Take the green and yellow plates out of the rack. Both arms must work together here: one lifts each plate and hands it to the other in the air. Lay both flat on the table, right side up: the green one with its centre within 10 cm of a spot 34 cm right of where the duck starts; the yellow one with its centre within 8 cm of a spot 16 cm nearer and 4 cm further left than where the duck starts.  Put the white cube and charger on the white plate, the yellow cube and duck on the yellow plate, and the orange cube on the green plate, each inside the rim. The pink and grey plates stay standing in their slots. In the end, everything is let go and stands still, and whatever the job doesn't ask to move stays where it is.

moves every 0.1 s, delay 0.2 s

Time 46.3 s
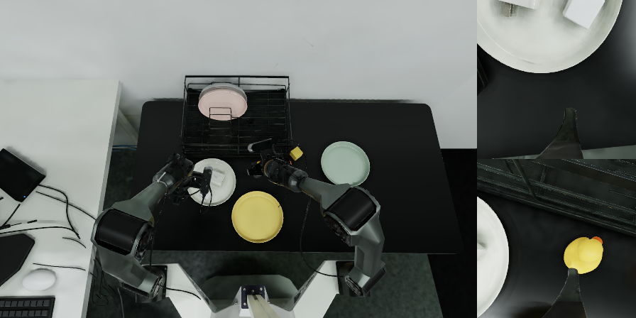C571 R521751333488591540596501528057 L451744310483598501484498401059

R499505498 L496501498
R499505498 L497500499
R499504498
R499503499
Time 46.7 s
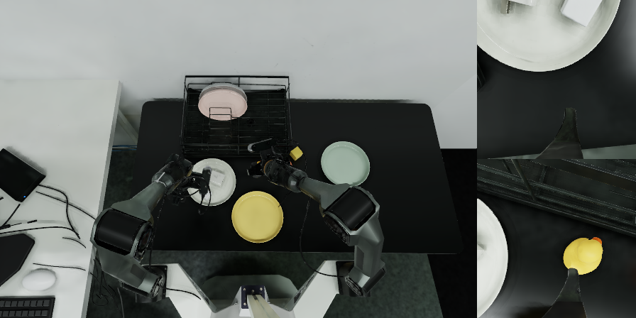C571 R521751333488591540596500528057 L450744309482598500485497401059

hold
hold
hold
hold
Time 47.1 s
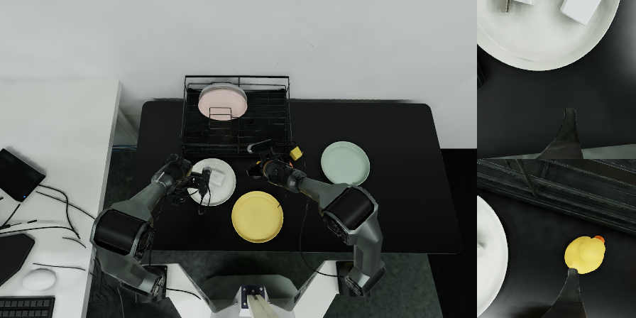C571 R521752333488591540596500529057 L450744309483598500485497401059

R499507502
R497515504
R496523508
R495525512
R495522513
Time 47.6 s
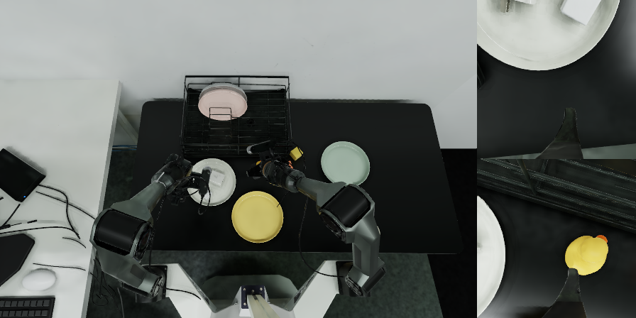C571 R521757333489591539596500529057 L450744309482598500485497401059

R496519513
R497514512
R499511511
R500507509
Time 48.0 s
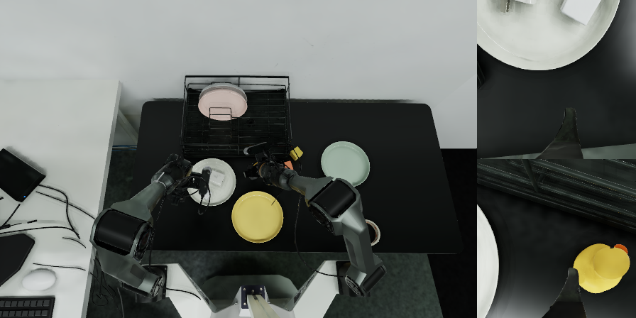C571 R519765336488591539595500530057 L450744309482598500485497401059

R501504508
R501501506
R502499506
R502498505
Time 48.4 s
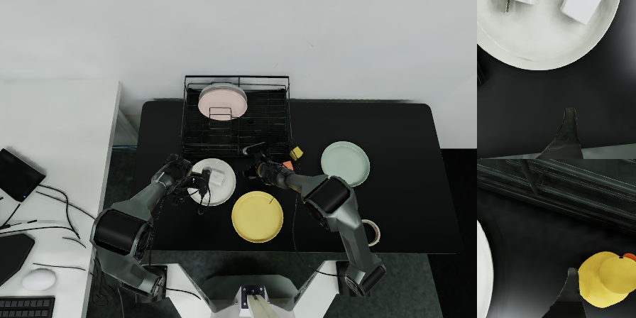C571 R518767337488591539595500530057 L450744309482598500485497401059

R502498505
R502498504
R502498504501501501460
R502498504501501501460
R501499502501500500460
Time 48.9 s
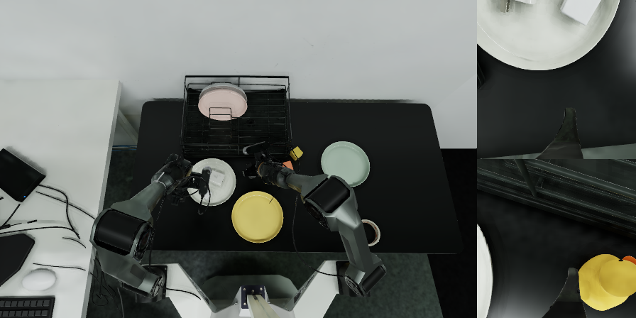C571 R518767338488591540596500529043 L450744309482598500485497401059

R501499501500500500477
R500499500500500500482
R500500500500500500482
R500499500500500500482
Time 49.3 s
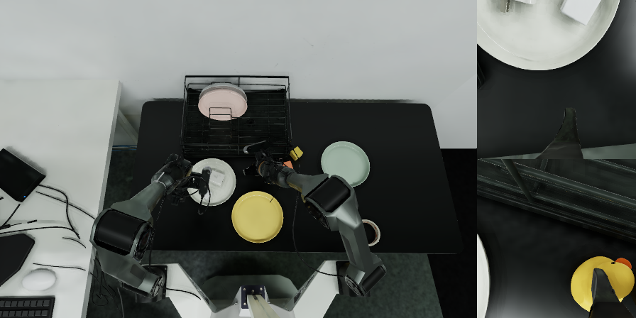C571 R519767338488591540596500529019 L450744309482598500485497401059

hold
hold
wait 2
R500488500
R500476501
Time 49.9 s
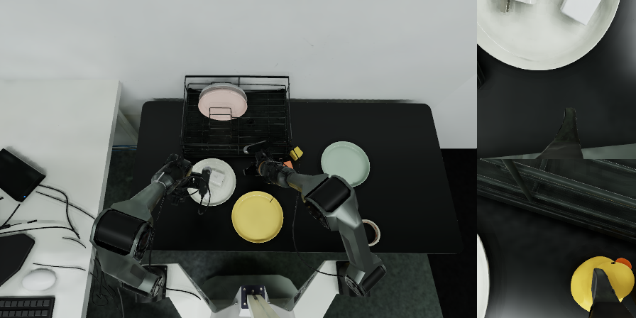C571 R519767338488591540596500529019 L450744309482598500485497401059

R494468488498497501490
R488466475496494502490
R477478454493487505490
R469492437491482507490
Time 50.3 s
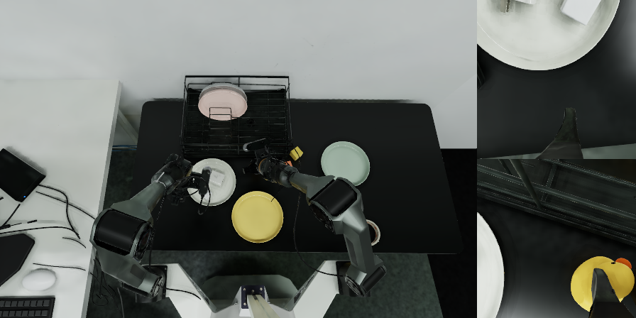C571 R517758337485591539595503531019 L450744309482598500485497401059

R467499430492480508490
R468499430495481509490
R474496437498483508490
R480494442501484508490
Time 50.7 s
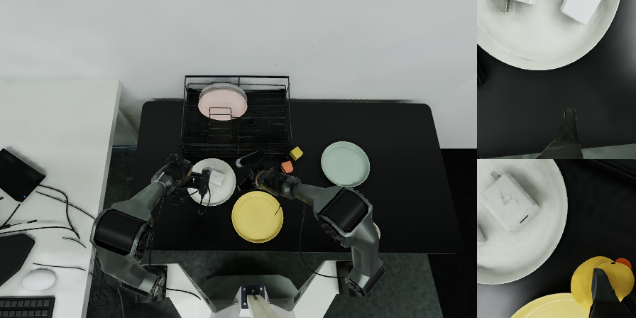C571 R508756315471592525586514548019 L450744309482598500485497401059

R489494449504486506490
R497494453506488504490
R507496459507490500490
R515498463508491497490
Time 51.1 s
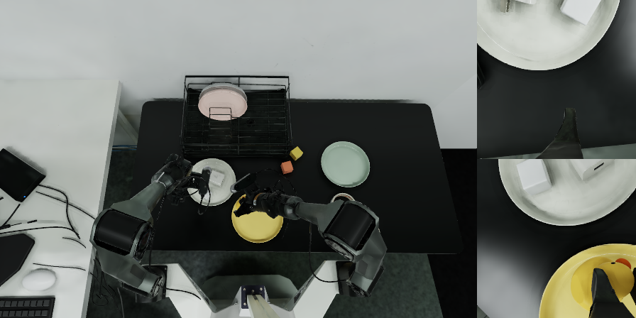C571 R503754297461590521576519562019 L450744309482598500485497401059

R523502469508493493490
R529505472509494490490
R531510480508496489490
R531515486507497489490
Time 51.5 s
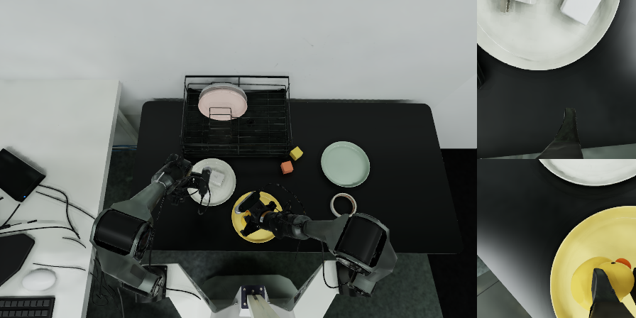C571 R509754286462589524571511570019 L450744309482598500485497401059

R522518494505499492490
R513520498504499495490
R506521497502499497490
R503520496500498499490
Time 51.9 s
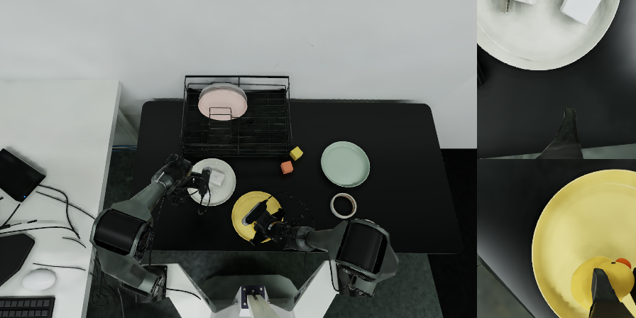C571 R516759283470591529570500571019 L450744309482598500485497401059

R501517494
R501515494499498501490
R502512494
R502509494
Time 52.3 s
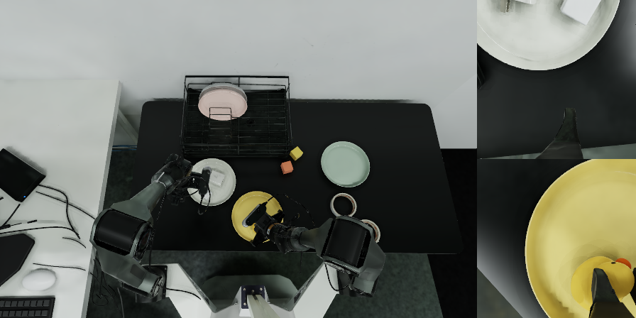C571 R516764283470591529569500572019 L450744309482598500485497401059

R502506495499499499529
R503504496499499499529
R503504496499499499522
R503504496
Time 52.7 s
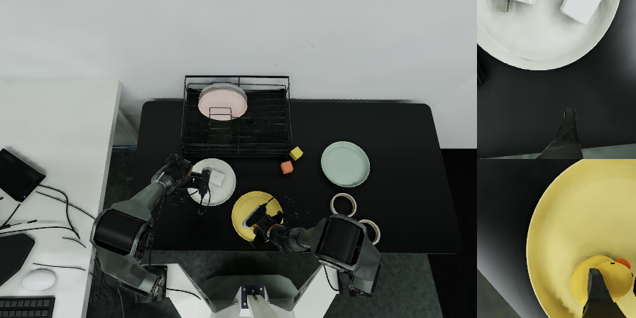C571 R516765282469591529569501572044 L450744309482598500485497401059

R503504496
R503503497
R503502498
R501501498
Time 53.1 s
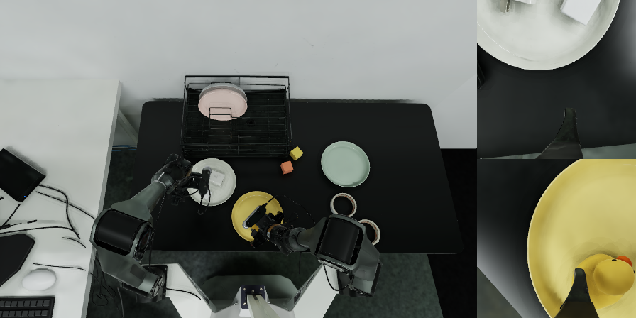C571 R516765282469591528569501572047 L450744309482598500485497401059

R500501499
hold
hold
hold
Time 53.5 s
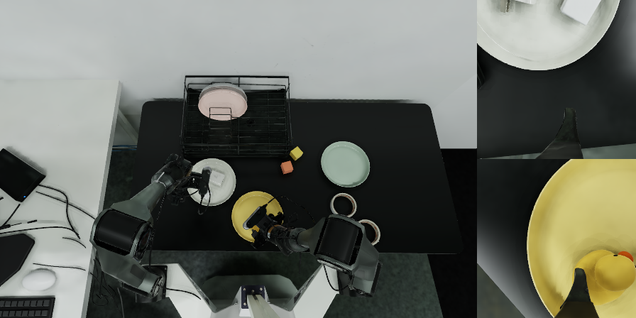C571 R517766281470591528569501573047 L450744309482598500485497401059

hold
R500497502
R501495503501500499500
R503488504502501499500
R503482505502501498500
R502477502
R500475499
R494476498497500503500
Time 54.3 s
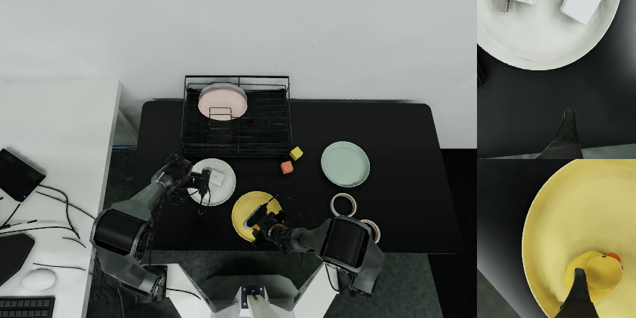C571 R518762283472591531569497573047 L450744309482598500485497401059

R488477499495500506500
R483483504494501509500
R482487510494502510500
R485492514493505509500
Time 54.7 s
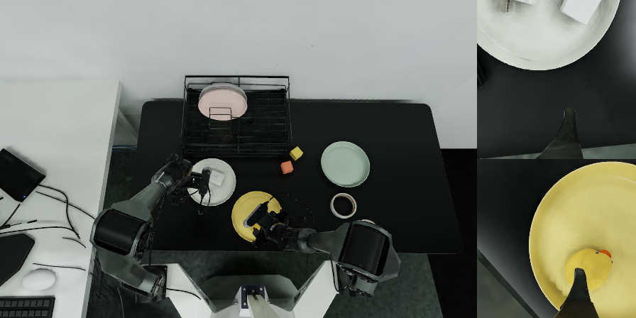C571 R516756282469591527569501573047 L450744309482598500485497401059

R489495515492505507500
R496500517492505504505
R501504517492505501505
R508505520493506498500
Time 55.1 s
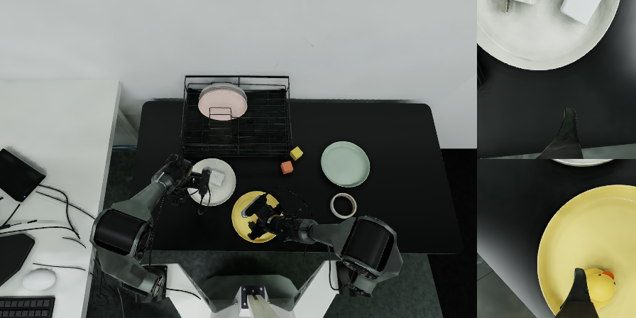C571 R513754287464591523573512568050 L450744309482598500485497401059

R513506522494507499500
R509503516496506497500
R512503518496506497500
R508501513498505495500
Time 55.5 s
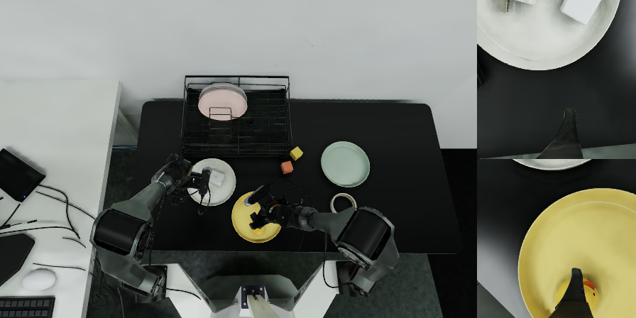C571 R517757294467592520577514562052 L450744309482598500485497401059

R514502520499507493500
R523502529501510490500
R531503538503513489500
R538501547505516488500
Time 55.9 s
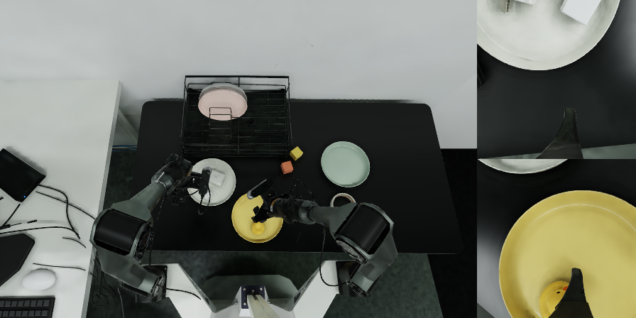C571 R521758298474595519581511557052 L450744309482598500485497401059

R540499549507516489500
R541495552510516489505
R541493554512516490505
R536491549513514492500
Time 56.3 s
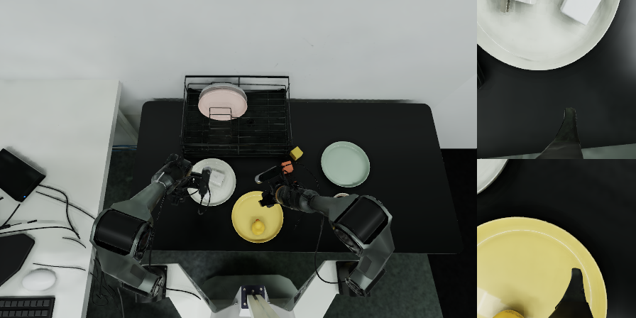C571 R532759313489595529590497543054 L450744309482598500485497401059

R532489544512512493500
R523490533510509495500
R517492525507506497500
R511494516505504498500
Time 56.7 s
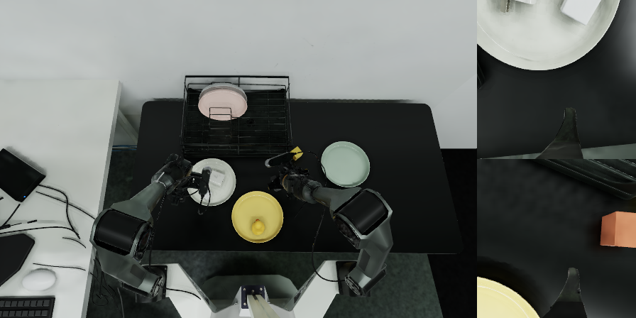C571 R541757326500591541594486531056 L450744309482598500485497401059

R508496510503503498500
R506496507502503498500
R505496507502502499500
R505496506
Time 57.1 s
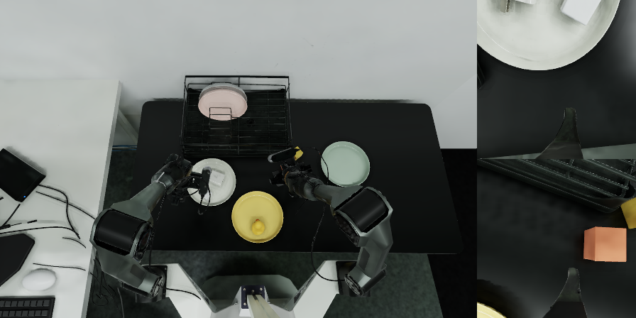C571 R543756329501590544594485529056 L450744309482598500485497401059

R504496506
R504497505
R503497504
R502498502
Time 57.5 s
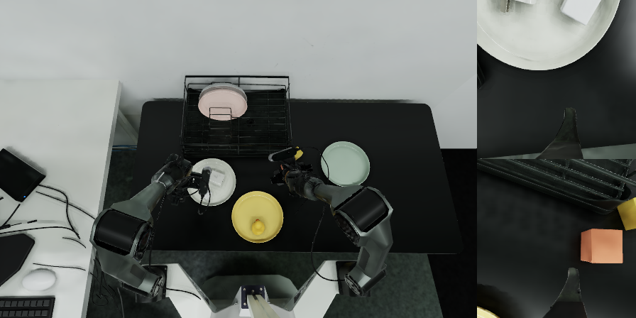C571 R543756330502590544595484528056 L450744309482598500485497401059

hold
hold
hold
R500506504500501500500
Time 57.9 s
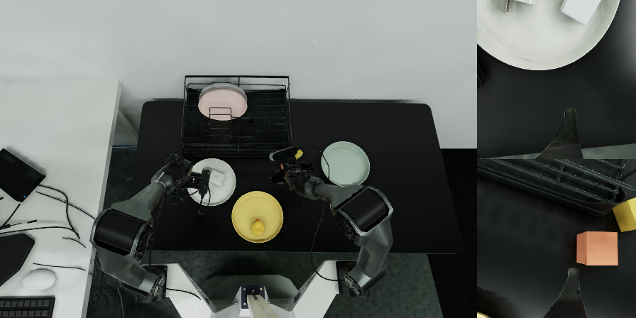C571 R544755330503589545595484527056 L450744309482598500485497401059

R502514507
R503523511
R502529512
R499527511
R498524509
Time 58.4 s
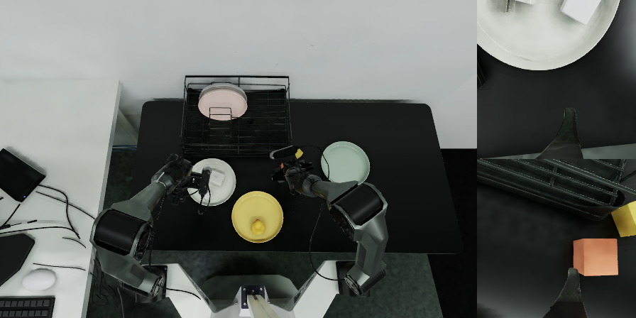C571 R546761334505589545595482526056 L450744309482598500485497401059

R498519507
R498516505
R497512503
R497509501
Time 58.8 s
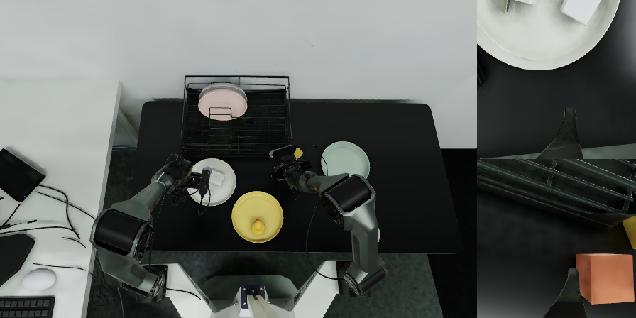C571 R546767337504589546595482526056 L450744309482598500485497401059

R498507499
R498505498
R498504498
R498504497
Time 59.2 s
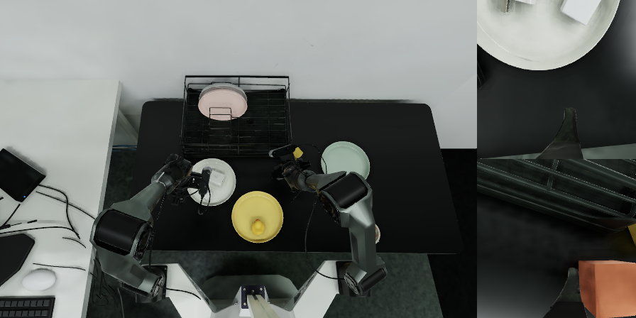C571 R546769338504589546595482526056 L450744309482598500485497401059

R498504497
R498504497498501500460
R498503497499500500460
R499502498499500500460
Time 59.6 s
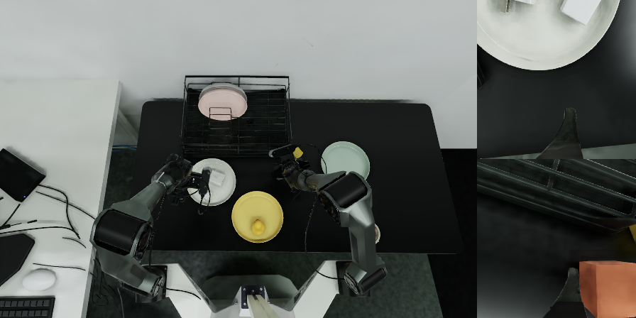C571 R545769338504589545595483526042 L450744309482598500485497401059

R499501498499500500466
R499501498500500500467
R499501499500500500467
hold
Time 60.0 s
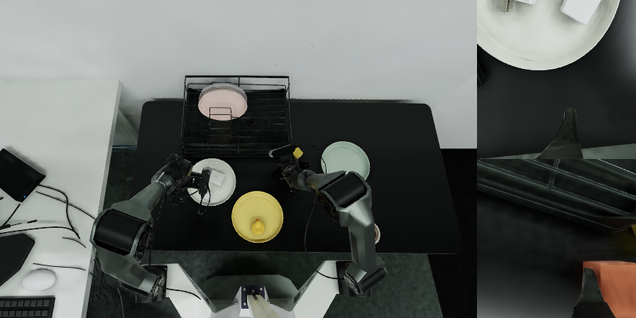C571 R545769338504589545595483526034 L450744309482598500485497401059

hold
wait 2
R501488499
R502475500
R515466501500506500490
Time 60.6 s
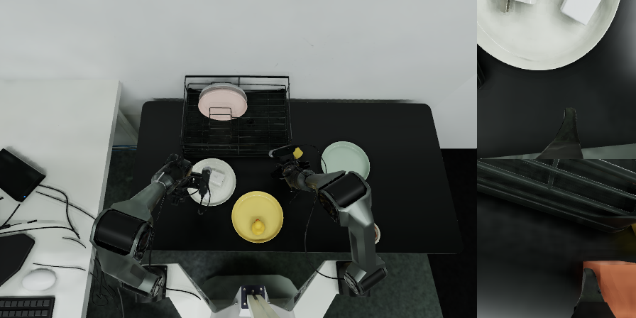C571 R546769338504589545595483525034 L450744309482598500485497401059

R528461502500512500490
R552472503500521500490
R571484503500527499490
R580493502500531499490
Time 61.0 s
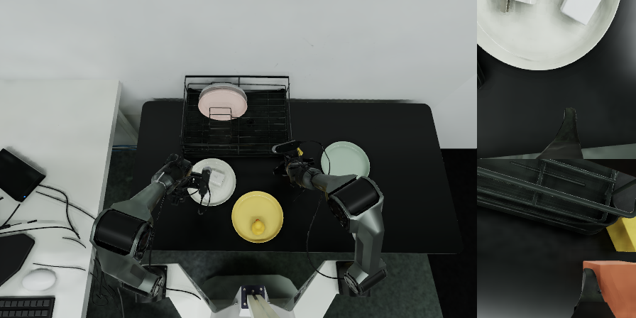C571 R551759338507589544597484517034 L450744309482598500485497401059

R582495502500532500490
R580494502501532500490
R579494502501532500490
R569497502501529500490
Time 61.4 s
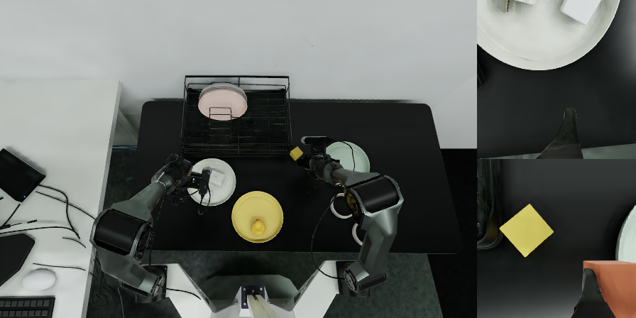C571 R577759340522590538597483484034 L450744309482598500485497401059

R560501504501525500490
R543509503501518500490
R531514502500513500490
R518517501501508500490
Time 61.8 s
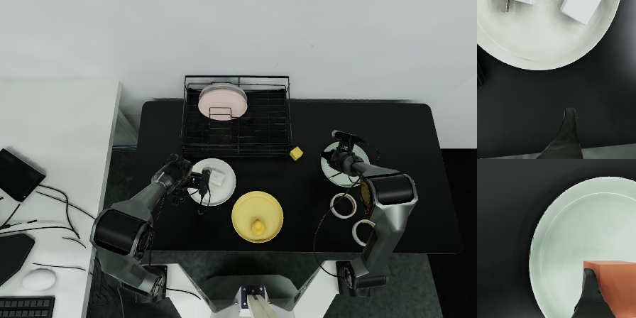C571 R597759340532590531589483457034 L450744309482598500485497401059

R510517502501504500490
R505514503
R502512504
R502507504
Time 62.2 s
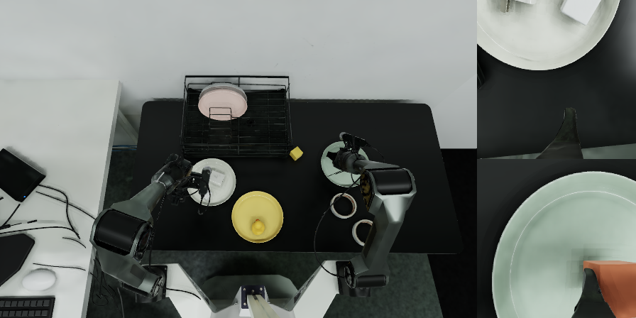C571 R601766340534590528586483452034 L450744309482598500485497401059

R502504504
R502500504502501500521
R502499504501501500521
R502499503501500500517
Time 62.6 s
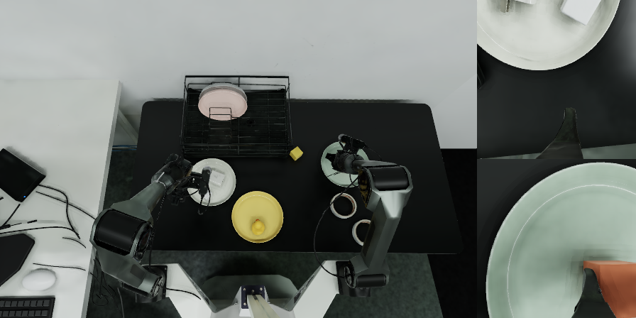C571 R601768340534590528586483451036 L450744309482598500485497401059

R501499503
R501499502
R502499502
R501499501
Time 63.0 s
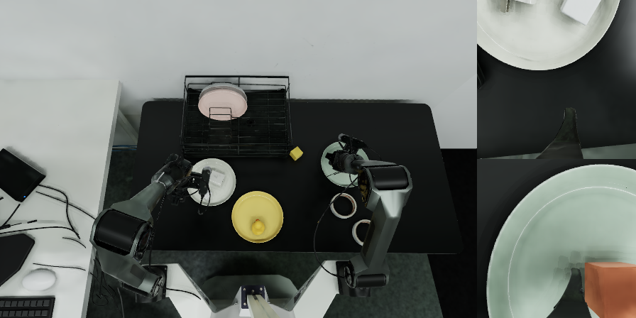C571 R601768340534590529586483451053 L450744309482598500485497401059

hold
hold
hold
hold
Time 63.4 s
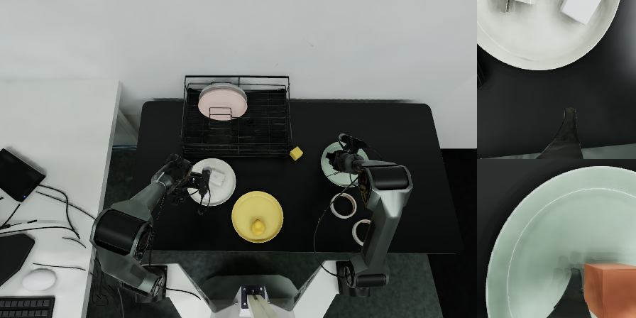C571 R601768340534589529586483451053 L450744309482598500485497401059

R501489501
R502479501
R497469500500504502500
R493464498500509505500
R482476496499515511500
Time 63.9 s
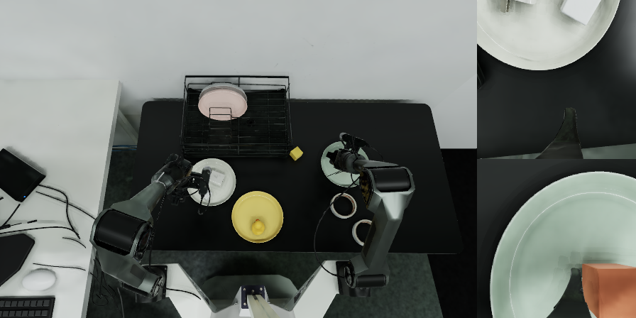C571 R601764341533590529586484451053 L450744309482598500485497401059

R471489495498520517500
R460499497497522522506
R452502499498523524506
R445500503498522526500
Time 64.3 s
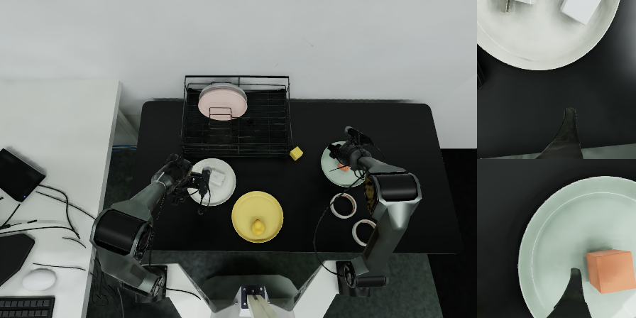C571 R595758341524594523575497433056 L450744309482598500485497401059

R441500504497521528500
R438497507497518529500
R437495510498517529500
R443492510499513526500
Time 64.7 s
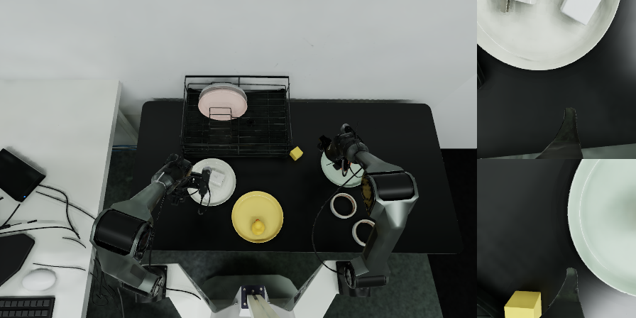C571 R578758344501598519553516417059 L450744309482598500485497401059

R450491510499511523500
R463493507499507516500
R473495504499504512500
R483497500499501507500
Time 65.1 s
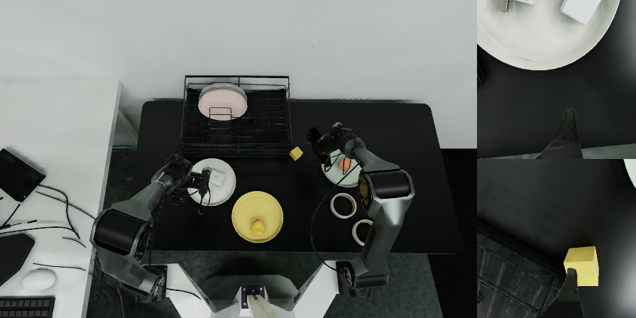C571 R563755348479595521534527410059 L450744309482598500485497401059

R489499498499500504500
R492500498
R493501498
R494501497
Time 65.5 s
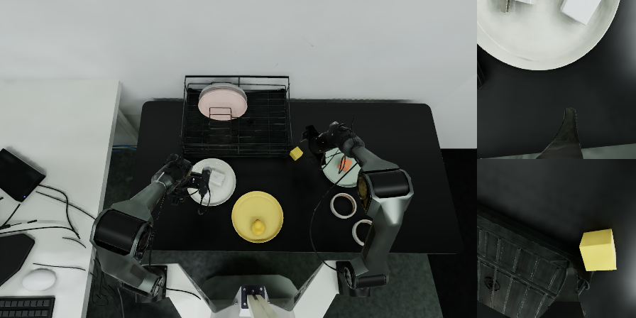C571 R560754348475594522531529409059 L450744309482598500485497401059

R494501497
R495501498
R496501498
R498500499
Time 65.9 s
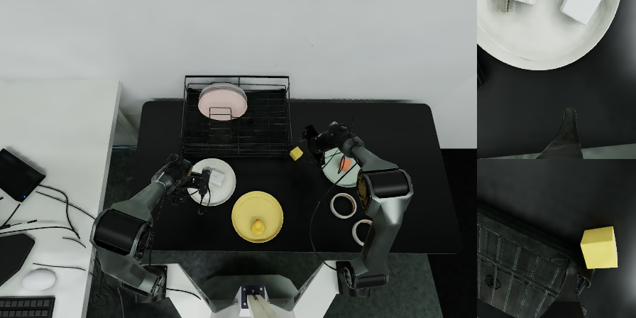C571 R559754348474594521531529409059 L450744309482598500485497401059

hold
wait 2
R498507501
R496515501
R494524503
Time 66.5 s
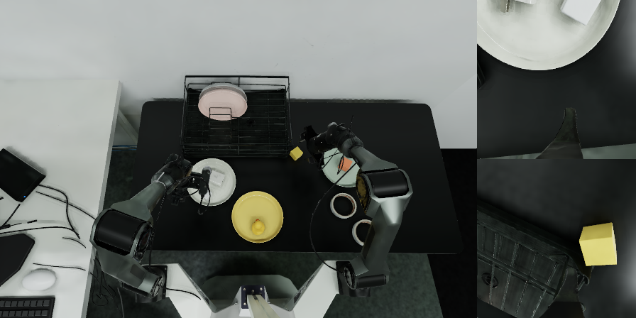C571 R558755348474594520531528409059 L450744309482598500485497401059

R493529506501501499500
R493528508
R494524509
R496518509
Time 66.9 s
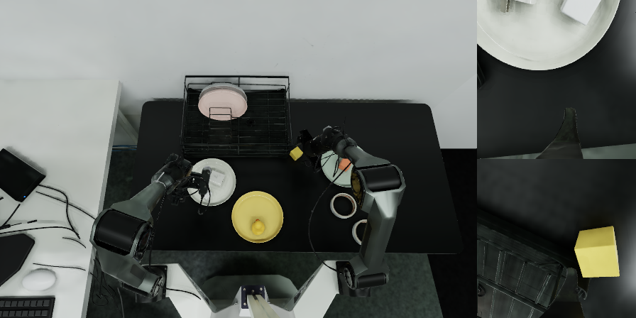C571 R556764347474595518531526409059 L450744309482598500485497401060

R497514509
R498509507
R499506506
R500503505
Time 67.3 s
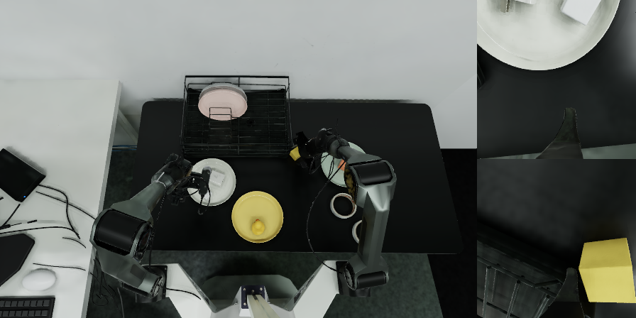C571 R554770349474595518531526409059 L450744309482598500485497401060

R501501504
R501500504
R501499504
R501499503
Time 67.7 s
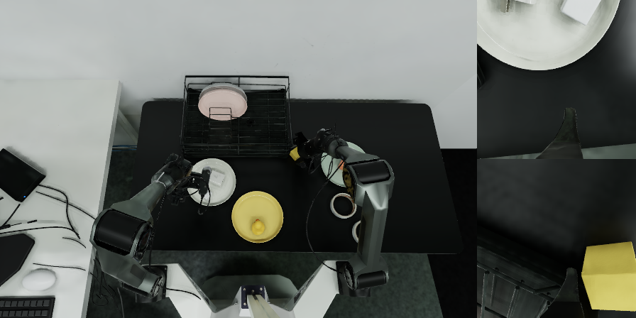C571 R554770349474595519531526409059 L450744309482598500485497401060

R501500503502501500460
R501499503501501500460
R500500501501501500460
R500500500500500500469
R501500500500500500469
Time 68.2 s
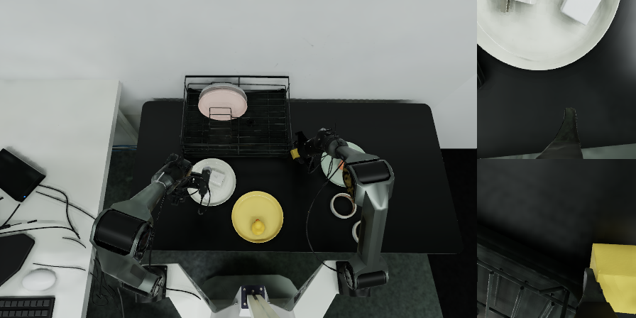C571 R554770350474594520531528409032 L450744309482598500485497401060

R500500499500500500469
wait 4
R500486498
R499472497
R494465481499492500490
